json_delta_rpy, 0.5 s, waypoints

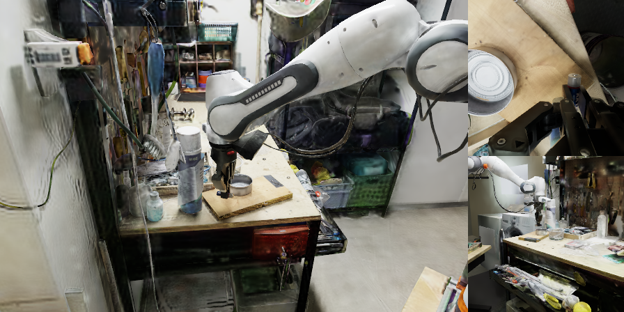R 626 106 71, -3 0 -100, -43 90 1, 14. Camera 74 631 564, 63 -64 -44, -71 -70 1

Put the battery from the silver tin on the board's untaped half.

{"arm": {"position": {"x": 3.1, "y": 7.3, "z": -40.3}, "rotation": {"roll": -0.3, "pitch": -1.3, "yaw": 0.1}, "grip": 0.00}}
